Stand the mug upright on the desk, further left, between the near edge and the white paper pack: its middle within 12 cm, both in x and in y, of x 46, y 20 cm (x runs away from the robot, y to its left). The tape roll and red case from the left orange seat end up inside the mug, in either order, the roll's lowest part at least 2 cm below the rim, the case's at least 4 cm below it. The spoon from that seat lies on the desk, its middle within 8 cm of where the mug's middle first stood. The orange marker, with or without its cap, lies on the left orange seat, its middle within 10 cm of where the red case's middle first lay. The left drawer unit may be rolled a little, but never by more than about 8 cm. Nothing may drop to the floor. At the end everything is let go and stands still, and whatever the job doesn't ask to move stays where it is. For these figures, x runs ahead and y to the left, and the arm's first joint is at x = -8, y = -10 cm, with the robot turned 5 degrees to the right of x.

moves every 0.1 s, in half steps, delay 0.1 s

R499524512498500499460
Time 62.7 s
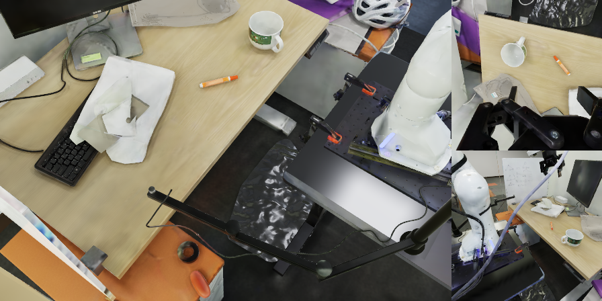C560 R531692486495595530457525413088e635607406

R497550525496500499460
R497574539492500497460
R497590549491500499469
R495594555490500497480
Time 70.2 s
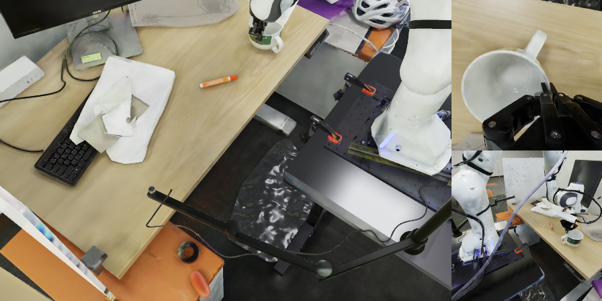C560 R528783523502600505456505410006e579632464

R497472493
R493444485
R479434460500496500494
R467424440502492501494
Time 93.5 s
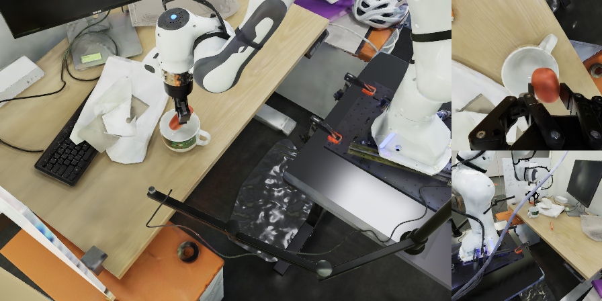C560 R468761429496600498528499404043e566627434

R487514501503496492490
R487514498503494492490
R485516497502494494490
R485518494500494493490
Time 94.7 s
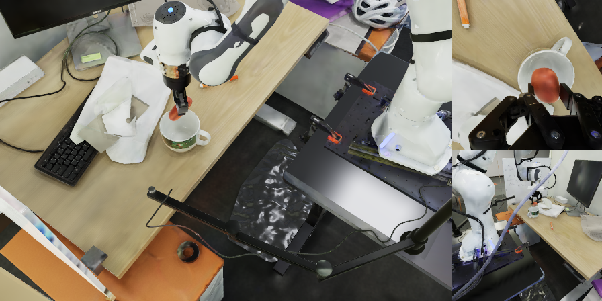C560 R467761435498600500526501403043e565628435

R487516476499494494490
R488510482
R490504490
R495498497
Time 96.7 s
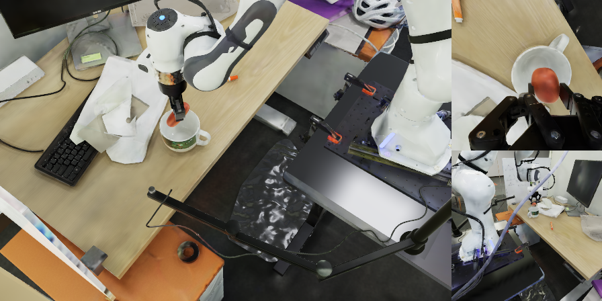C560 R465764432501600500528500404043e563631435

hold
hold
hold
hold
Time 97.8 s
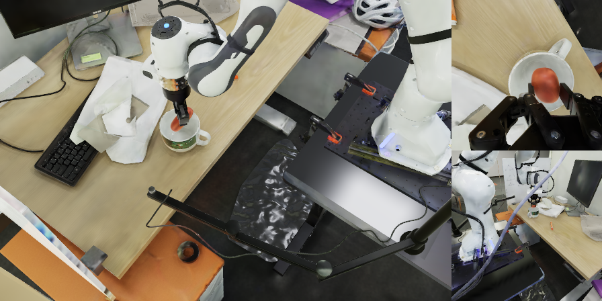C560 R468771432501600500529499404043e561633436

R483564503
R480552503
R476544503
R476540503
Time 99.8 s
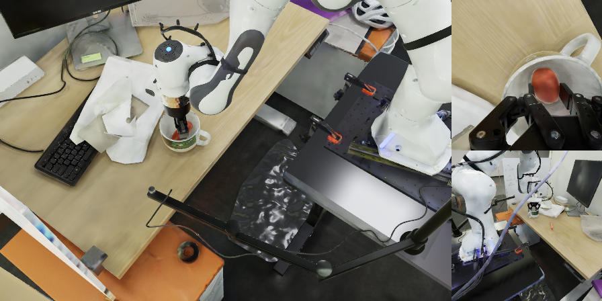C560 R466788432500600500528500404043e553644436

R504496501
R506496499
R506496499
R506496499
R506496499
R506496499
R506496499
R506496499
R506496499
R506496499
R506496499
R506496499
R504496501
hold
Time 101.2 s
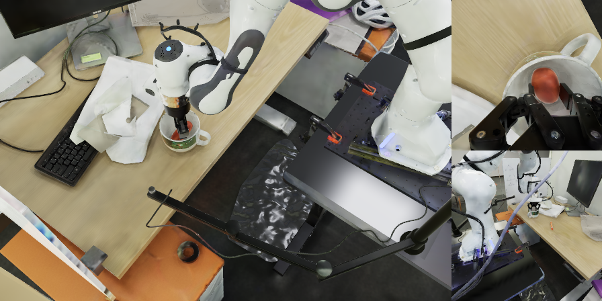C560 R466788432500600500528500404043e553644436

hold
hold
hold
hold
R500502500500500500514
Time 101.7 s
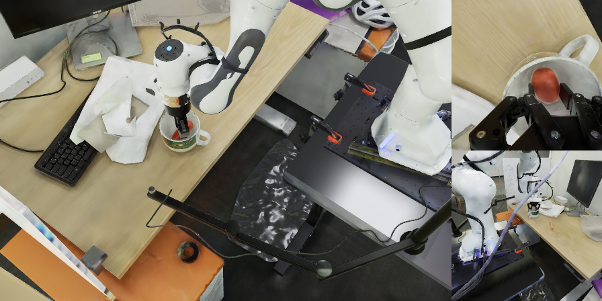C560 R466787433500600500528500404043e553644436

R500502500500500500509
R498502499499500502509
hold
hold
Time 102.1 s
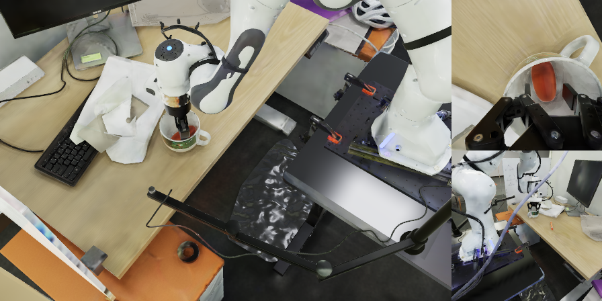C560 R466787433500600500528500404052e553644436

hold
hold
hold
hold
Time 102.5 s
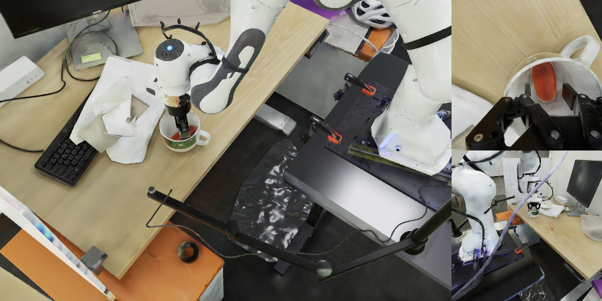C560 R466787433500600500528500404052e553644436

hold
hold
R500472500
R500442500
R505404486
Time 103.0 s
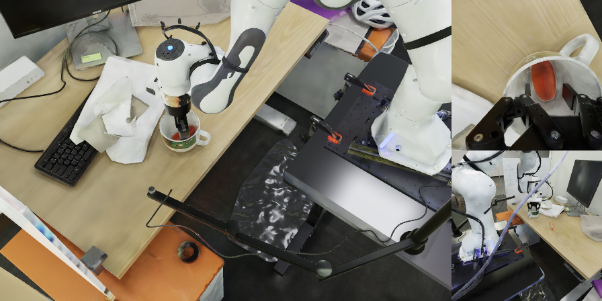C560 R466787432499600500528500404052e554643437

R515376472499500502500
R528398444498500503500
R539432422497502505500
R547466406495502504500
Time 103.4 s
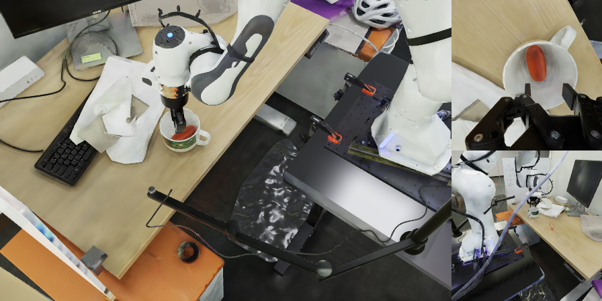C560 R464773428495600499529501404052e559635435

R537490428495504504500
R531504426497504505500
R526512425495504507500
R524516414496504509500
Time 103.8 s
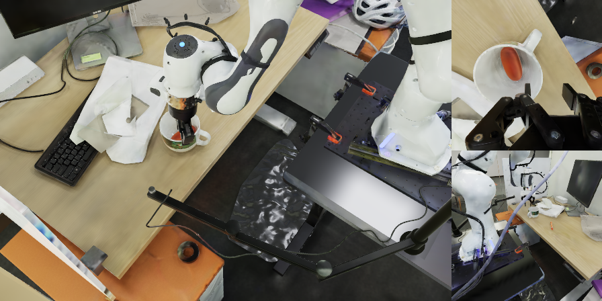C560 R470771416492600497530500404052e562631432

R519510435497504508500
R518514437498504506500
R517520438500504507500
R517528431500504507500
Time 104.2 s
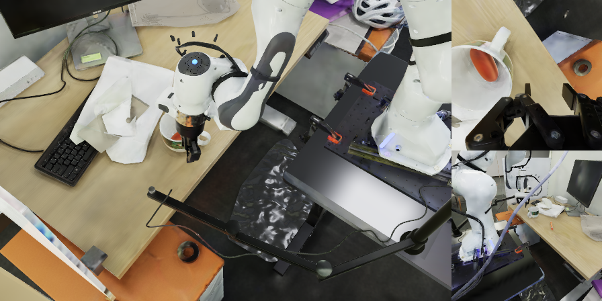C560 R473774403488599493529497404052e561631427

R513524448501502506500
R511536447501502506500
R508546447500502507500
R509560440498502506500
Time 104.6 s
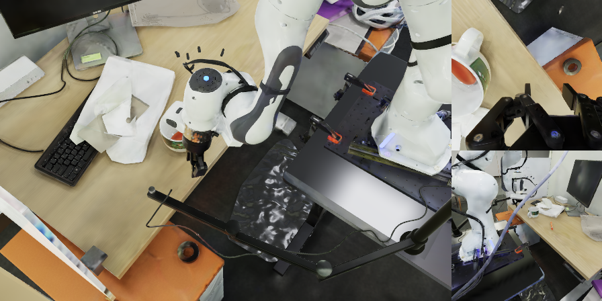C560 R477777394486599492529497404052e561631423

R505552452
R503558451499502504500
R499560450500504507500
R500568441497504510500
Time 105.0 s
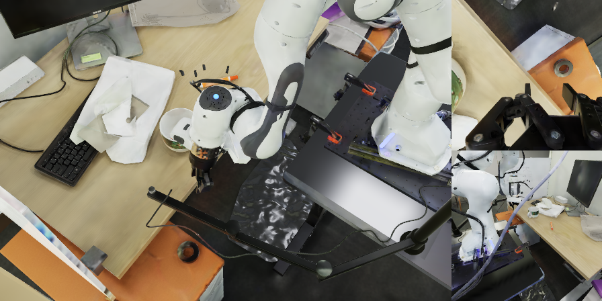C560 R480784384483598490528495404052e557635417

R499558453500502507500
R499562453499502509500
R495566452497502510500
R492572445497504515500
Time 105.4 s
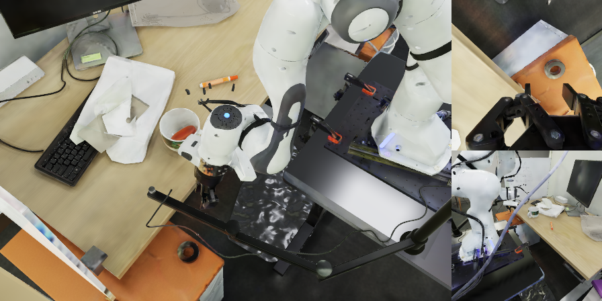C560 R482792376479597487528493404052e554641410

R490562456499504512500
R485570455500502514500
R476570458500502514500
R470572459501502516500
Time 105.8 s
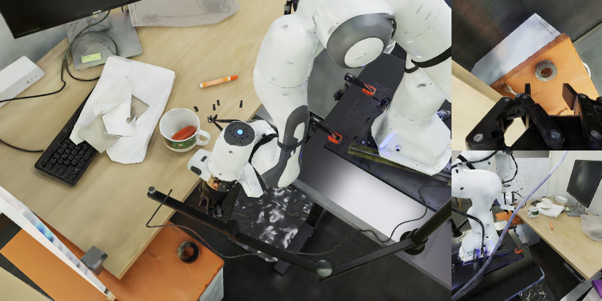C560 R485799369474595484528491404052e551646403

R470570464501502516500
R470556474502502511500
R467550481503502510500
R464544489505502511500
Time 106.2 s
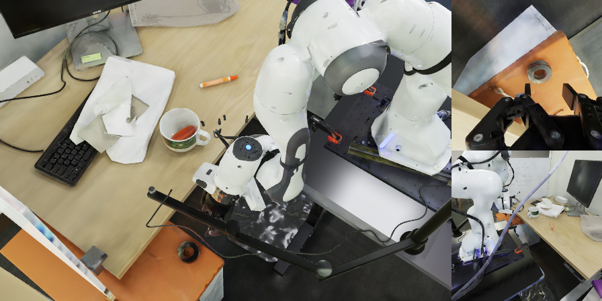C560 R485806363469593482529491405052e550654395

R463540493505502511500
R466538493506502509500
R469538492504502508500
R469536492504502508500
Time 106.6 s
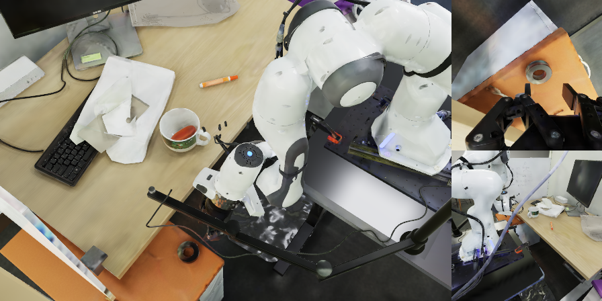C560 R483810361466592481529491405052e549659392

R470534494504500508500
R472534495506500509500
R472530497507500507500
R474524499505502506500
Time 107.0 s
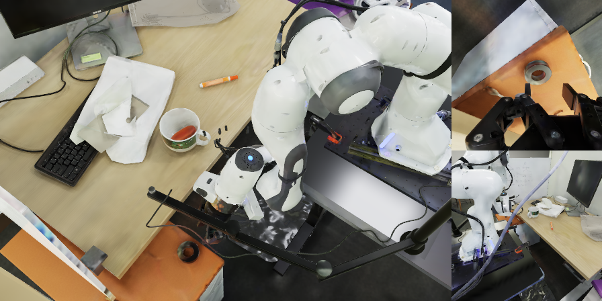C560 R482813359465592481529492405052e548662390

R474518501507502505500
R476516503507502505500
R477514505507502505500
R478514504505502503500
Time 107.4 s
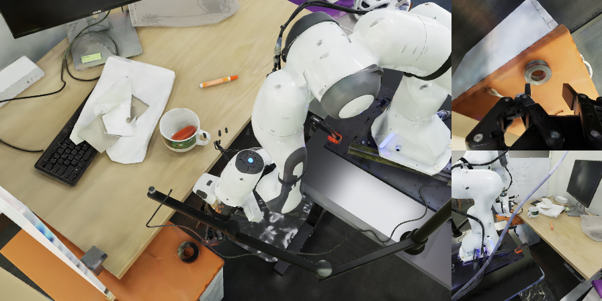C560 R482813359464592481529492405052e548663389

R482514502
R490512500
R493508503
R498504503
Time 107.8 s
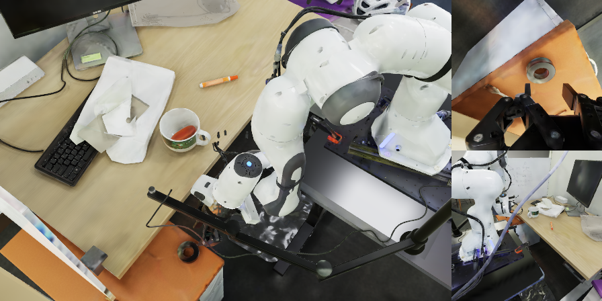C560 R479815359463591483528494404052e549665387

hold
R502498504
R503498502
R503498502
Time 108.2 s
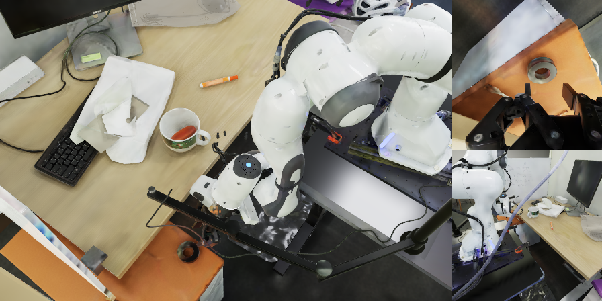C560 R479815360463591484529495404052e548666387

R503498502
R504496501
R503496500
R503496500
R503496500
R503496500
R503496500
R503496500
R503496500
R503496500
R503496500
R504498501
R504500501
R504500501
hold
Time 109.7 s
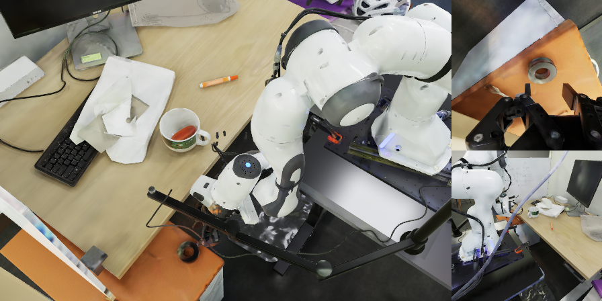C560 R479815359463591484529495404052e549666387

hold
hold
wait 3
R491524491502498504532
R486548482501496508532
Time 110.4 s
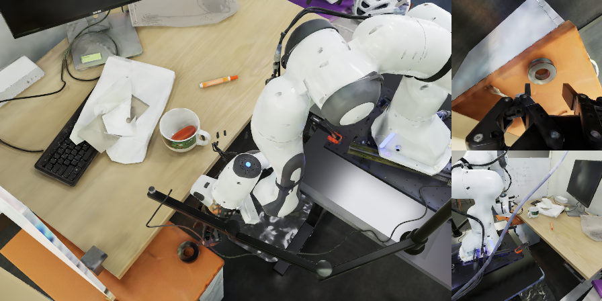C560 R479815360463591484529494404055e548666387

R473572476503494510529
R463588469502494511519
R453592469501494513510
R453584474501496513500
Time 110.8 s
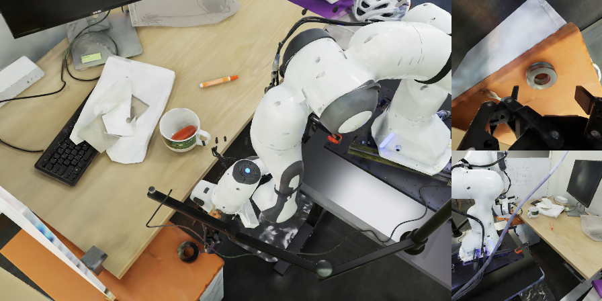C560 R478822357463591484530496405084e548672385

R458566480499496512500
R460556481500496510500
R463546483500496510500
R464542484500496510500
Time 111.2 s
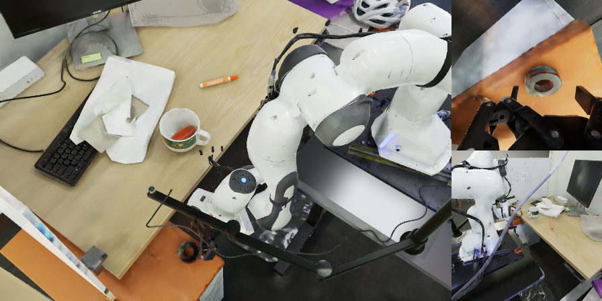C560 R475829356461590483531496405084e547681384

R469542488501498508500
R473540490501498506500
R474540491501498506500
R475540490501498506500
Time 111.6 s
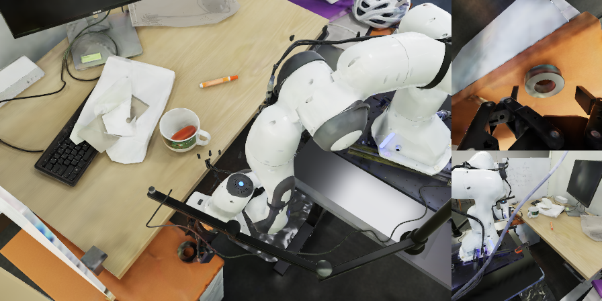C560 R472831355460590483531496405084e547684384

R477538491501498506500
R480532493
R483528496
R488524496
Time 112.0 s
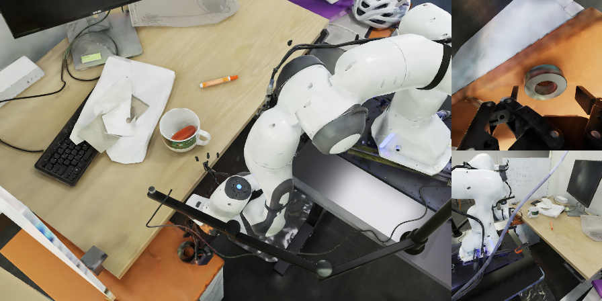C560 R471833354459590483531496405084e547687384

R490522497
R490522497
R491520499
R491514499
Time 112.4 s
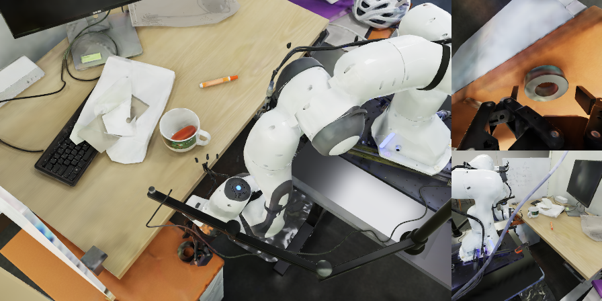C560 R470835354459589483532497405084e547689384

R495506497
R498500496
R501496496
R501494498
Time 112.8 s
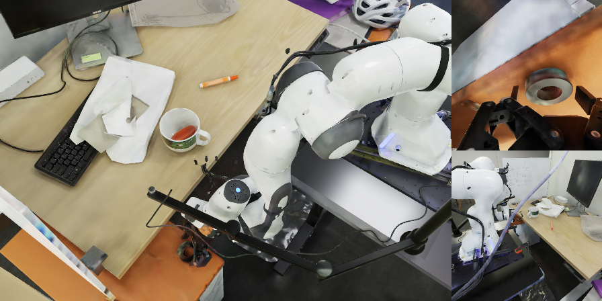C560 R469837354458589483533498406084e547692384

R502496501
R502496501
R503496502
R502496501
R502496501
R503496502
R503496502
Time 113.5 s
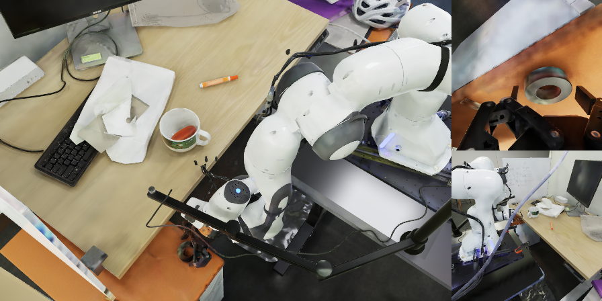C560 R469837354458589483533498406084e547692383

R504496501
R504496501
R504498501
R504498501
R504498501
R502496501
hold
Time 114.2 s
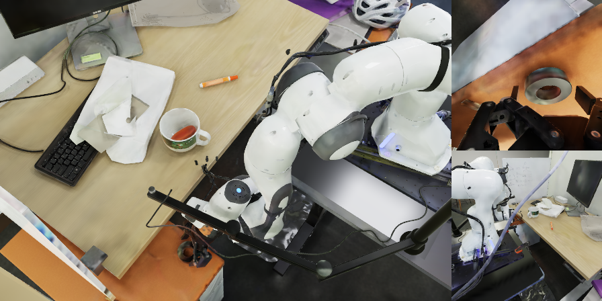C560 R469837354457589483532498405084e547692383

hold
hold
hold
hold
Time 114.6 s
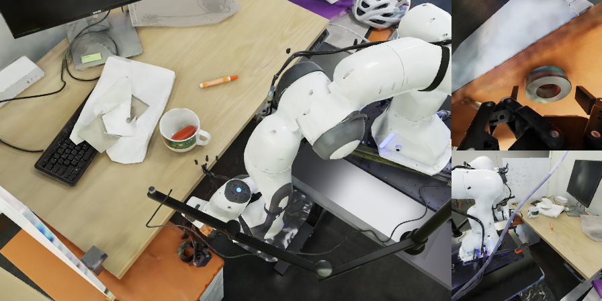C560 R469836354457589483532498405084e547691383

hold
hold
R500502500501498498460
R500502500501498498460
R500502500501498498460
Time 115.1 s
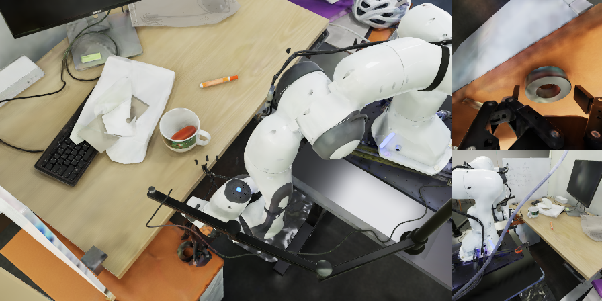C560 R469836354457589483532498405071e547691383

R500502500501498498460
R500502500501498498460
R500502500501498498460
R501502498500498500460
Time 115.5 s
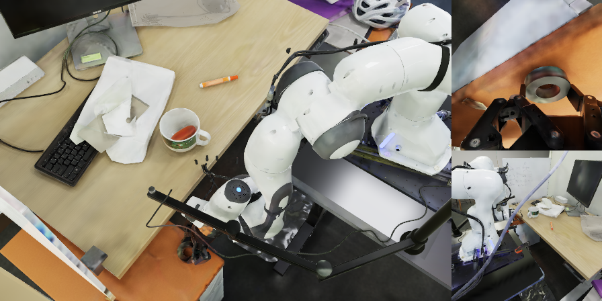C560 R469836354458589483532498405064e547691383

hold
hold
hold
hold
R515478510500500497490
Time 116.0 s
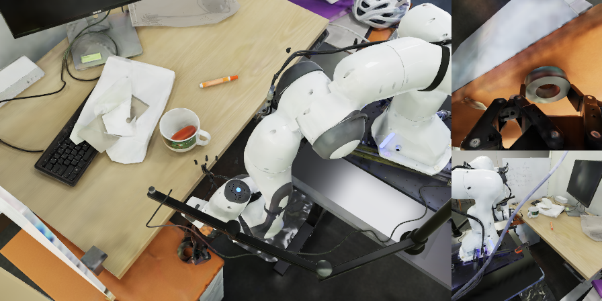C560 R469836354458589483533498405064e547690383

R528454523501502496490
R549416538502506487490
R566382549502508480490
R573356559503512468490
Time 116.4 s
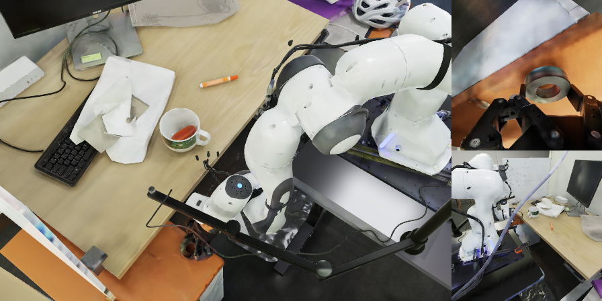C560 R473830357461591485531497405064e547682386

R561382549503510472490
R562376554503510468490
R555372564505510469490
R551364573505510469490
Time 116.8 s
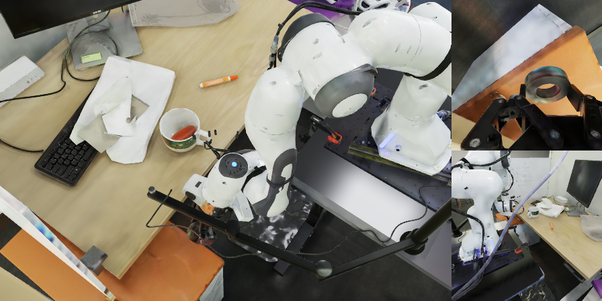C560 R480814365475596488526495403064e548661395

R531352584506510475490
R518346592507508480490
R503352596508508486490
R495358597507506490490
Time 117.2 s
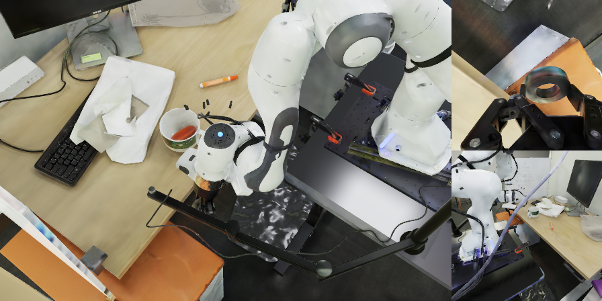C560 R481795378486599493522496402064e553643407

R482370600506506492490
R476378603505506496490
R465390610502506497490
R460400611502506497490
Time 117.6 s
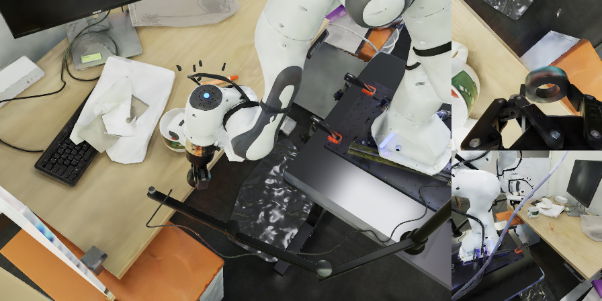C560 R478777395489599497521499402064e561631416

R460420601501506496490
R459438589499508494490
R457450575496508495490
R460466545495506497490
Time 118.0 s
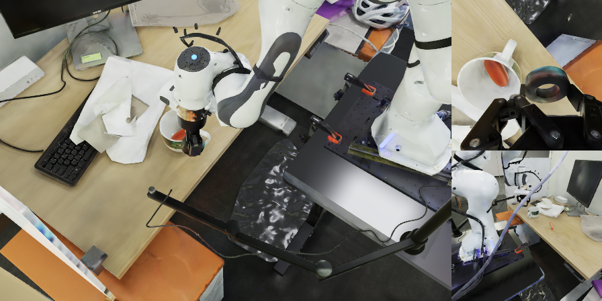C560 R475768410492600500520502402064e566626422

R459478547496506495490
R461488548496508495490
R458492551496508495490
R455498549496508495490
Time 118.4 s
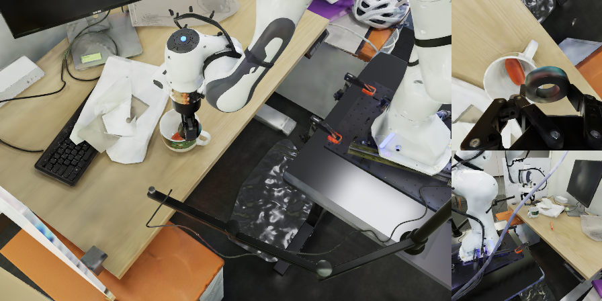C560 R473764420496600502519502402064e566626426

R458504534495506497490
R458512524494506498490
R460518518493506500490
R461520517494506501490
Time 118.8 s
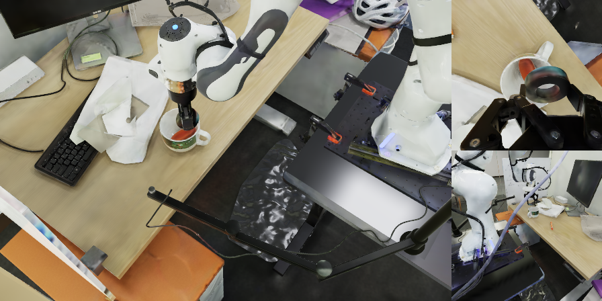C560 R471764427499600502519502402064e565627428

R464518516494506501490
R465516514494506501490
R466514513494506501490
R466512513496508502490
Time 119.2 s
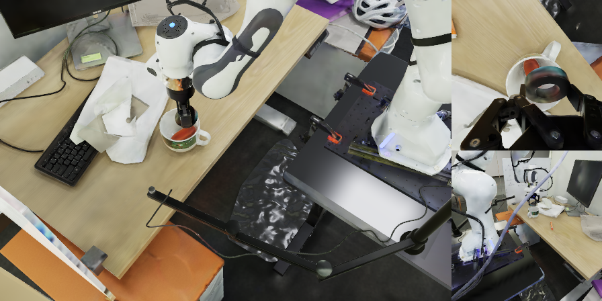C560 R470766431500600502519502402064e564629430

R465512512496508502490
R468512507496506502490
R469510502496506502490
R471508499496506502490
